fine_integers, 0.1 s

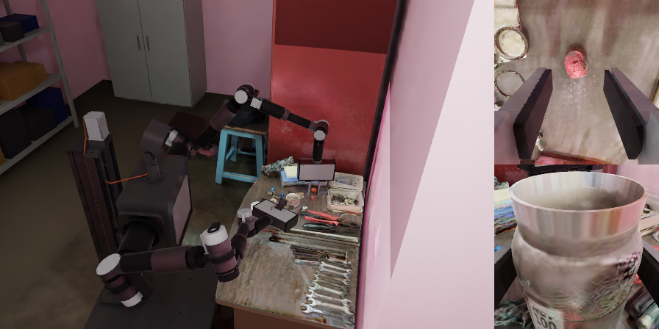R 576 89 100, 51 83 -22, 85 -53 0, 59. L 673 255 40, 1 0 -100, 99 11 1, 28. Base. Camera 532 -1170 1146, -9 82 -56, 99 11 0
57623,8857,10032,-18025,-10029,-14464,5884,67298,25478,3968,20974,23348,77,2763,0,0,0

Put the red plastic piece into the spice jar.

57626,8858,10034,-18017,-10017,-14467,1747,67224,25437,2910,21014,23316,80,2671,-14,6,-3
